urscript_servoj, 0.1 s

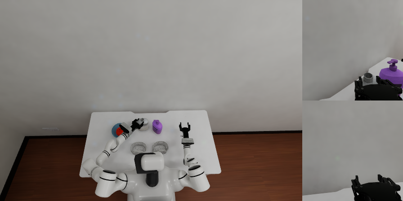R joints 24 119 -7 8 -64 -73 5, 481 -320 139, 100 -5 2, -5 -100 -4, 62. L joints -22 -98 128 72 8 10 -48, 496 75 201, 73 -60 -31, -64 -77 -1, 47. Camera -105 20 1464, 54 -3 -84, -5 -100 1
servoj([0.4196, 2.0724, -0.1183, 0.1352, -1.1189, -1.2749, 0.0916]) # right
rq_move(0) # right
servoj([-0.3831, -1.7172, 2.2376, 1.2579, 0.1316, 0.1742, -0.8419]) # left
rq_move(61) # left

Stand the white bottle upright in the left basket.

servoj([-0.4458, -1.7706, 2.2240, 1.1656, 0.1313, 0.1907, -0.8374]) # left
rq_move(74) # left
